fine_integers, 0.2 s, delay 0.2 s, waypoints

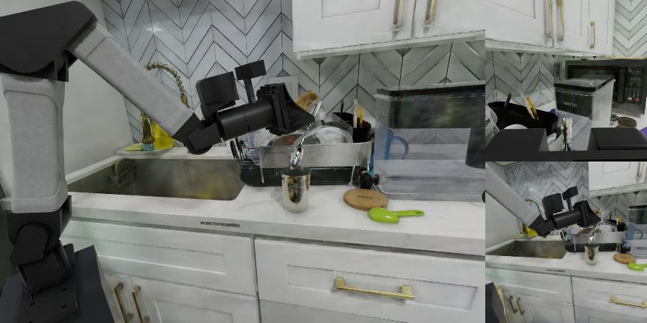R 514 -140 454, 94 -28 17, -29 -96 1, 9. Camera 99 -477 543, 54 78 -32, 80 -59 -8
51408,-13971,45443,18723,-2671,22126,861

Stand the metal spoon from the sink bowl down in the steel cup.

51216,-13408,46539,18605,-2441,22526,0
